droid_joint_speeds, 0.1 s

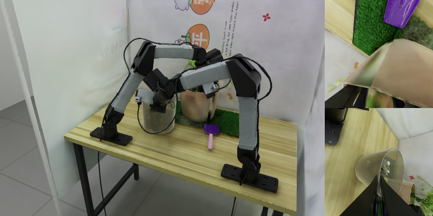R joints 87 99 73 -23 30 -39, 105 136 154, 53 55 -65, 68 18 71, 6. L joints -46 123 116 -61 -4 102, 361 -46 139, 31 -23 -92, -49 80 -36, 40. Camera -784 -325 676, 80 38 -47, 43 -90 0

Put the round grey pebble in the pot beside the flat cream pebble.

[0.00, 0.00, 0.00, 0.00, 0.00, 0.00, 0.96, 0.00, -0.02, 0.02, -0.04, 0.00, 0.00, 0.60]
